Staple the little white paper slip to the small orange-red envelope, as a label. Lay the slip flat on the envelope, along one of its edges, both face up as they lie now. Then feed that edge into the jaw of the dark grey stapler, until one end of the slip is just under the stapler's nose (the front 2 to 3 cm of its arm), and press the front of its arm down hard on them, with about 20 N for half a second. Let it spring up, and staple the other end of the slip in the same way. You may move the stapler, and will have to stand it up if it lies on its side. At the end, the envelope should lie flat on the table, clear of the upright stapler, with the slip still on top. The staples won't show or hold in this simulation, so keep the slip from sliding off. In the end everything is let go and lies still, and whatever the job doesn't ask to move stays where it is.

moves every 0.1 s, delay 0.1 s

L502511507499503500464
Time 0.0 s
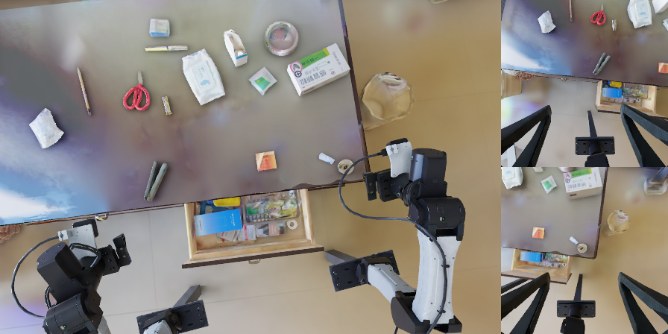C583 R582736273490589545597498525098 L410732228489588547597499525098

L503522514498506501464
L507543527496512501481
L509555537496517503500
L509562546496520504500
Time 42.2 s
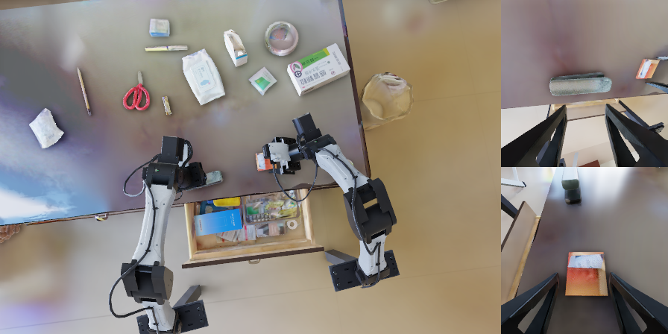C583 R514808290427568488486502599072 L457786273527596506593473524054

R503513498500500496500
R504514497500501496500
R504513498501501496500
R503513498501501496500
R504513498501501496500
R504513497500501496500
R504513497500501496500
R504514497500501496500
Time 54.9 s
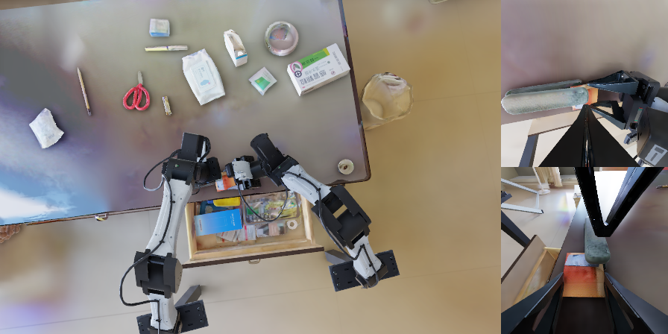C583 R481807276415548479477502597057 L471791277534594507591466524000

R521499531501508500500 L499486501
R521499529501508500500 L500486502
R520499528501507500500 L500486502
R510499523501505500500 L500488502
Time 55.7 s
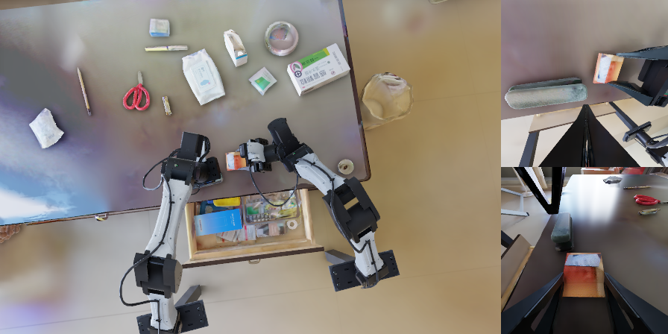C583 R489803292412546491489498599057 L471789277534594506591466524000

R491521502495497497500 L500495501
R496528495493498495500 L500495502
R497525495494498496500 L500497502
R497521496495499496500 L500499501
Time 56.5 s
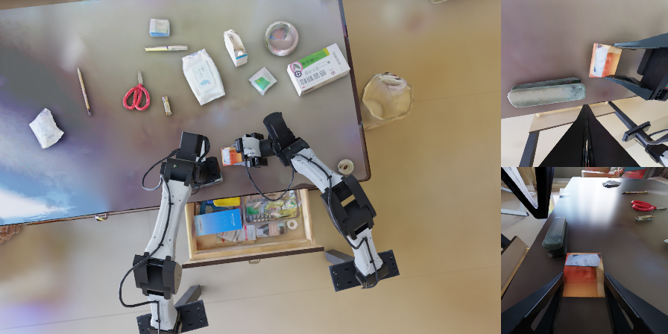C583 R486803294412546490487498599057 L471787277534594507591466524000

R500512497497500498500
R500505499
hold
hold
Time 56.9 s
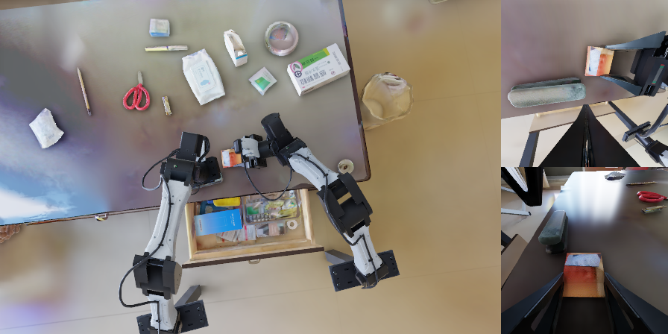C583 R485807293413547487486501599057 L471787277534594507591466524000

hold
R497499498500499500500 L500506499
R495499495 L500510499
R490499489500497500500 L500514499
R487500484500496500500 L500517499
R485499482500495500500 L500517501
R485500481500495500500 L500517502
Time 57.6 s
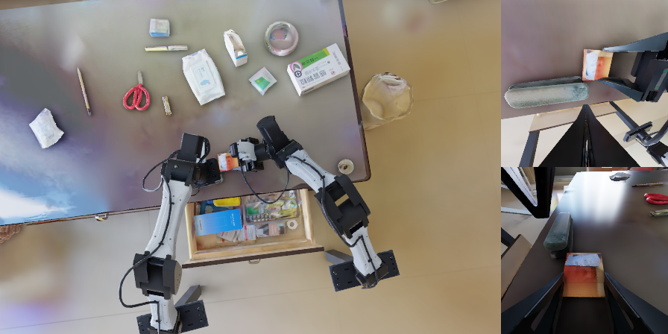C583 R482807289413547484483501598057 L470790276533594506591466525000

R488499485500496500500 L500515502
R491500489 L500513502
R496500495 L500510502
L500508502
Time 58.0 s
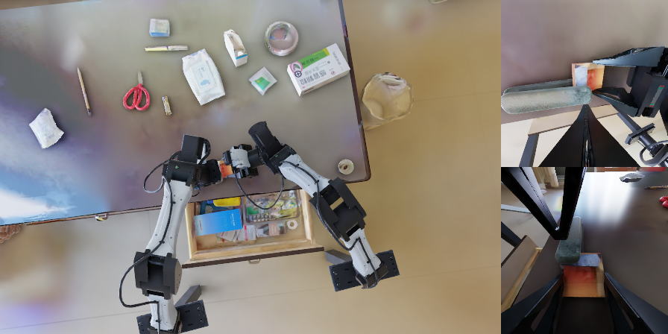C583 R478807284414547480478501597057 L470793276533594506591466524000

L500507501
R501500502 L499507500
L499507500
L499505500
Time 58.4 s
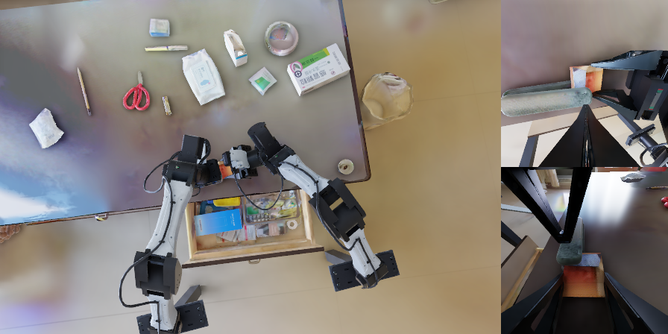C583 R478807284414547480477501597057 L471793276533594507591466524000

L500503501
L500502501
L499502500
hold
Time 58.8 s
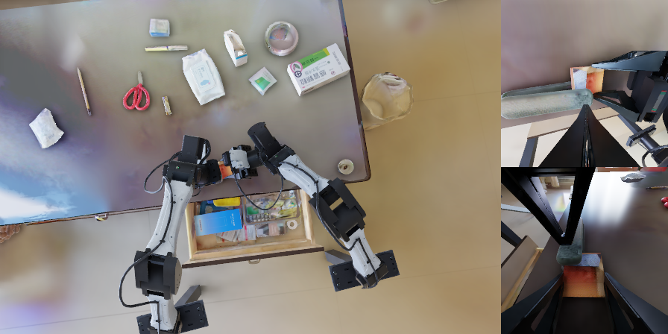C583 R478807284414547480477501597057 L471794276534594507591466524000

hold
hold
L500506500
L500511500
L500515501
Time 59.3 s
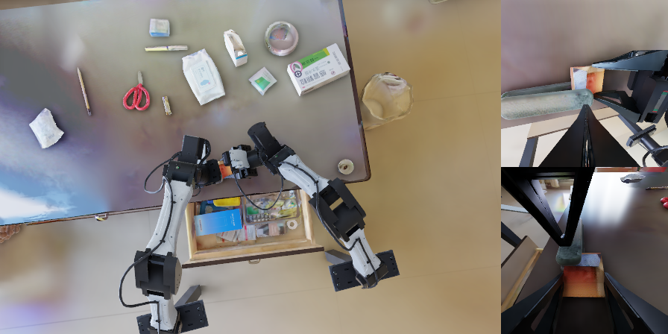C583 R478806284414547480478501597057 L471794276534594507591466524000

L500518501
L499527496496501502500
L498537491493501504500
L496547484489502506500
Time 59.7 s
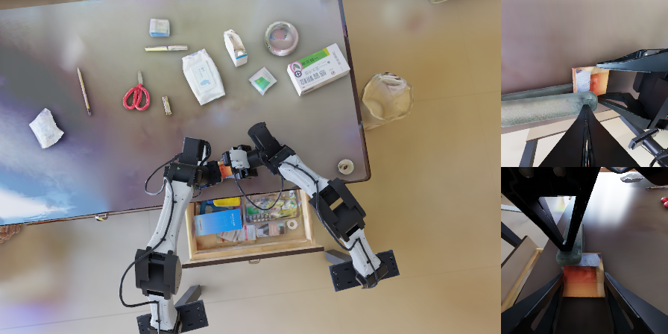C583 R478807284414547480478501597057 L470797276534594507591466524000

L494560477485502508500
L492570469481502510500
L489579461477502512500
L489579462477502512500
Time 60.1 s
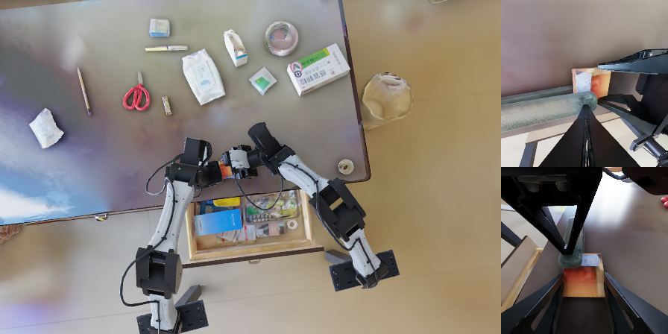C583 R478807284414547480478501597057 L471799276533594507591466524000

L489578462477502512500
L489577463478502512500
L489578462477502512500
L489577462478502512500
L489577463478502512500
L489577462478502512500
L489576463478502512500
L489576463478502512500
L489576463478502512500
L489576463478502512500
L489576463478502512500
L489576463478502512500
L489576463478502512500
L491563472482502509500
L493549480486501507500
L495537486490501505500
L497524493493501503500
L498505498497501502500
L500486504500500500500
L500473503
L500462503
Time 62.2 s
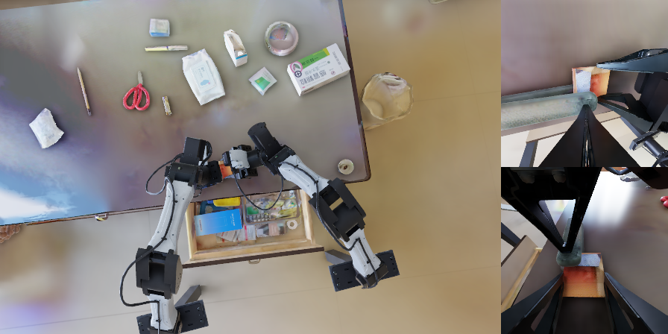C583 R478807284414548480478501598057 L471797276533594507591466524000

R502498503 L499467500
R505499506500501501500 L499474498
R509498512500502501500 L491481486
R515498519500504501500 L483480479
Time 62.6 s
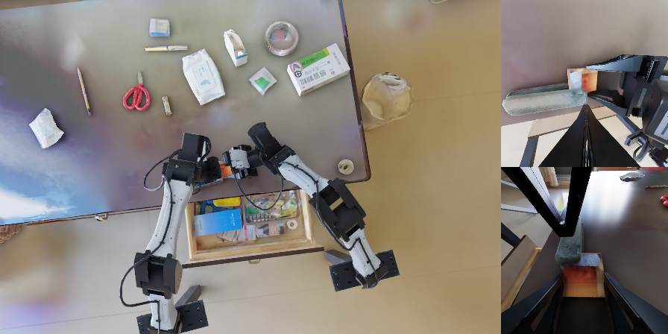C583 R478807284414548481479501598057 L471790278533594509591466523000

R518498523500505501500 L477476474
R519498523500505501500 L472476471
R518499521500505499500 L471479472
R517500519500504498500 L472483471
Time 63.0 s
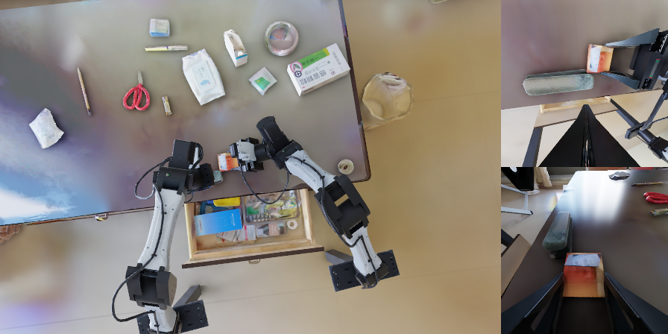C583 R483807291413548486485501599057 L465784271533594509591466524000

R517501519500505497500 L478487473498502500500
R518501520500505496500 L482489476498503500500
R513503516502503490500 L487491482498503499500
R508504511503501485500 L491493486498502499500
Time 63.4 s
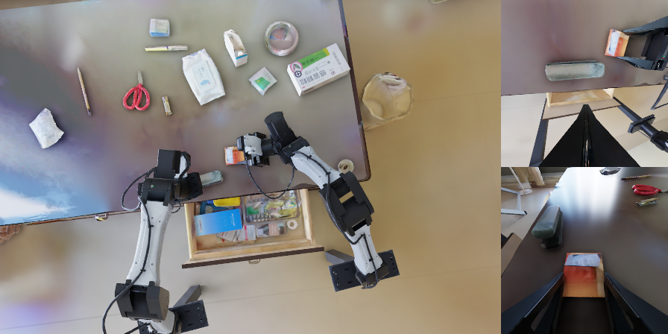C583 R489808296414550491491502600057 L459780265532594510591466524000

R503504506503500485500 L495496489497502499500
R503508501501499486500 L497497490497501499500
R503512495499498489500 L498497492497501499500
R501510494499497493500 L498497493
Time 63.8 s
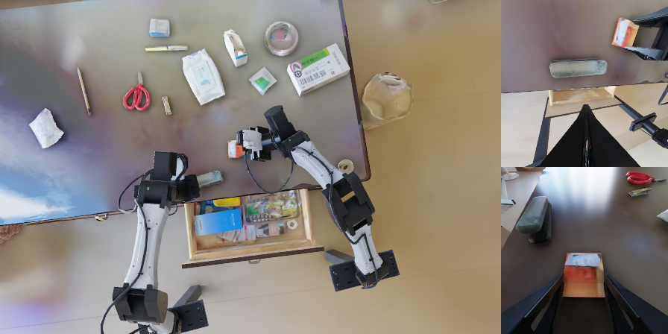C583 R491807301420560496494500600057 L457779264532594509591467523000

R500509494499497496500 L499497493
R500508495499498497500 L499497493
R499507496499498498500 L499497495
R498506497 L499497497
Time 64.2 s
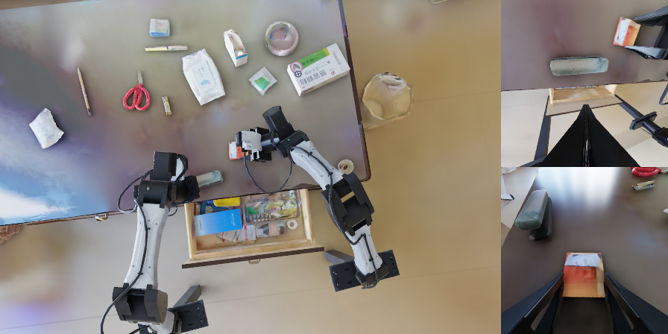C583 R491808300422563495494500600057 L457779263532594507592467523000

R498505498 L500497499
R499504498 L502497500
R500502499 L503497501
L502497501
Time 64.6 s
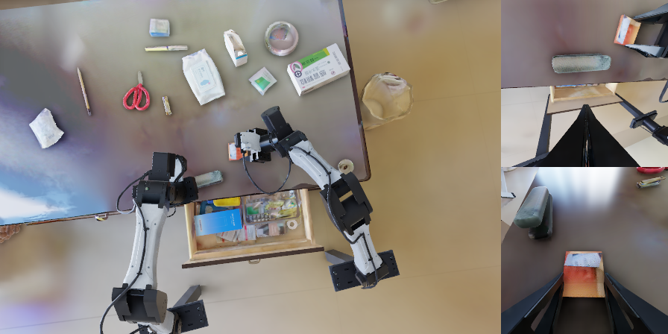C583 R491809299423564494492500600057 L456779262532595506592467523000

L502498501
L501499502
hold
hold
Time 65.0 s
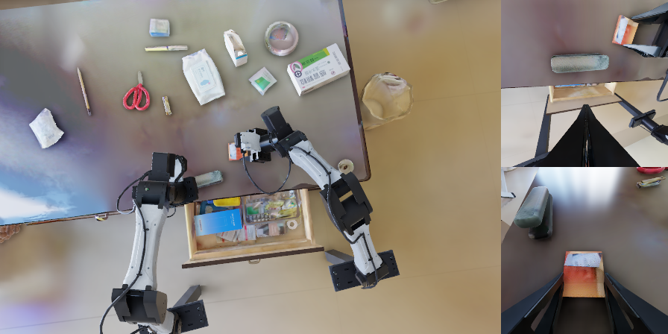C583 R491809299423564494492500600057 L457778262533594507591467523000

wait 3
R500501500500500500524 L500500501501500500540
R500501499500500500524 L500500501501500500540
R501497500500500500515 L500500501501500500540
R502493500 L500500501501500500521
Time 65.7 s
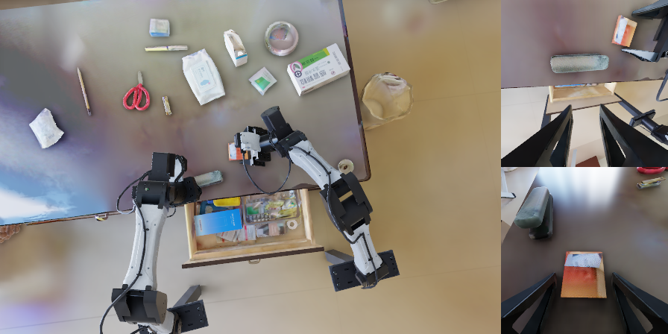C583 R491809299423564494492500600079 L457778262533594507591466523043

R505485500 L500500501501500500513
R507476501
R515458502
R522441503
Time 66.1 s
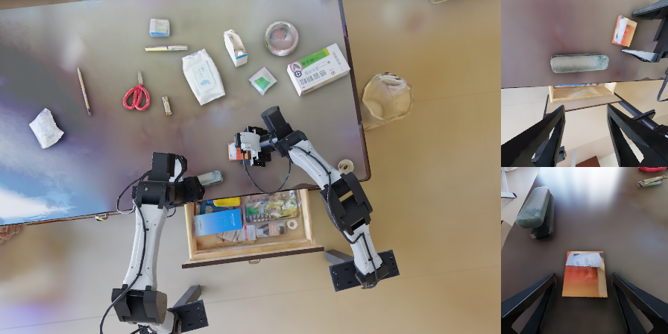C583 R491809299424564492492502600080 L457778262533594507591466523059

R522436504
R519434507505500503500
R511447505505499504500
R507462500504499504500 L500502499
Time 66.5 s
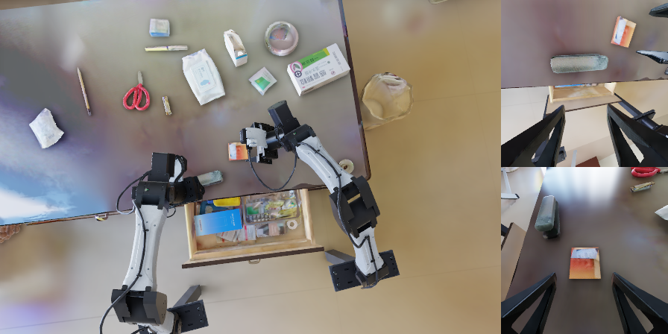C583 R496799300425566492493503600080 L457778262533594507591466523059

R504472498502499503500 L500502499
R504473499503499504500 L500502499
R503473500503499504500 L500502499
R502472501504499505500 L500502499
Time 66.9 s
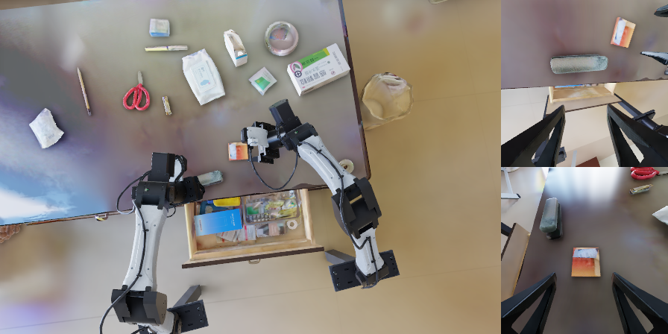C583 R497798299426567491492504600080 L457778262533594508591466523059

R502473501504500505500 L500502499
R501477501503500504500 L500502499
R501488499
R501502497
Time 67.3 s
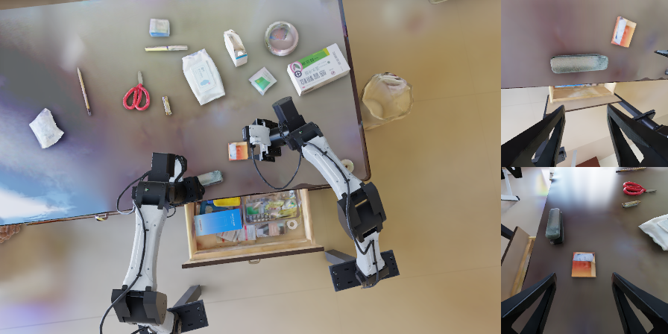C583 R497790300423564494492499600080 L457778262533594507591466523059

R501509498
R501510498
R501509499
R501509499
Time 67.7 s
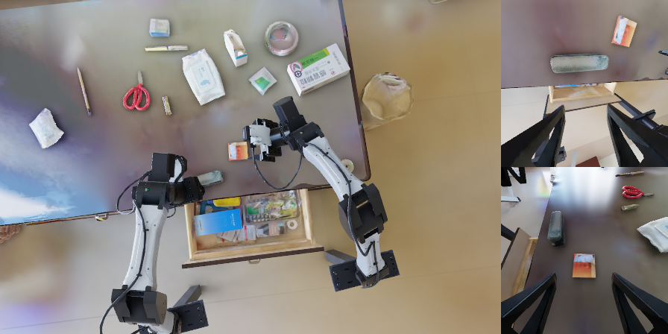C583 R498789300423563494492499600080 L457778262533594507591466523059

R500508499
R500508499
R500507500
R500506500
R500506500
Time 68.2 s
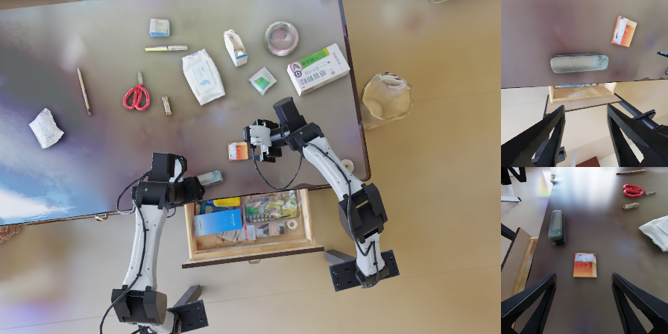C583 R498789300423563493492500600080 L457778262533594507591466523059

R500505500
R500505501
R500505501
R500503501
hold
R500498501
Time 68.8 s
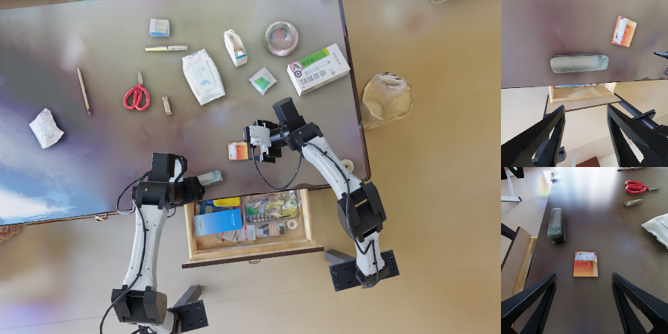C583 R498791299423564493492501600080 L457778262533594507591466523059

R500498501
R500498501
R499498501
R499498501
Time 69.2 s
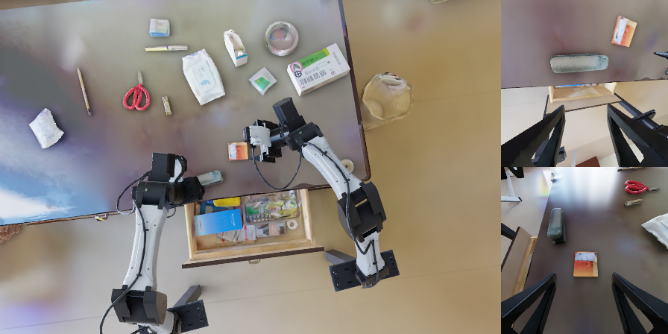C583 R498791299423564493492501600080 L457778262533594507591466523059

R500498501
R500498501
R500498501
R500498501
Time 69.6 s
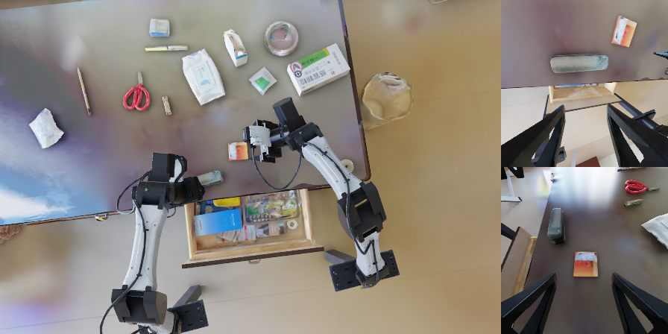C583 R498791299423564493492501600080 L457778262533594507591466523059

R500498501
R500498501
R500498501
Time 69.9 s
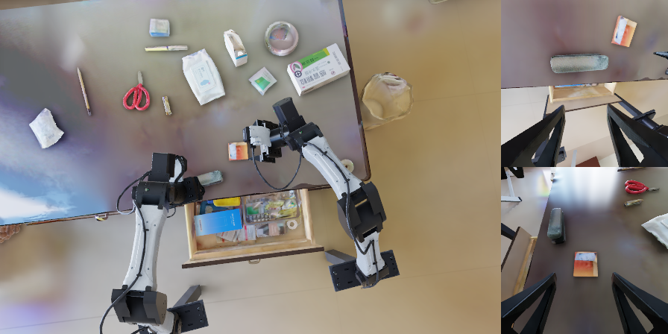C583 R498791299423564493492501600080 L457778262533594507591466523059

done
